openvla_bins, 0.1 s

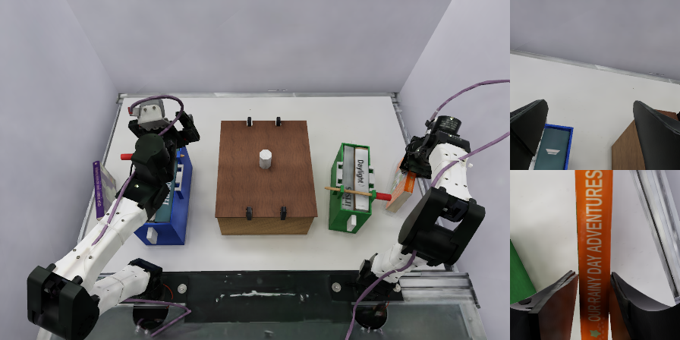R 480 1 950, 21 9 97, 90 37 -22, 27. L -215 -132 817, -6 -86 51, 98 -16 -14, 86. Camera 944, 0 -51 -86

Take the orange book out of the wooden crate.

128 129 130 128 128 128 0 128 128 128 128 128 128 255
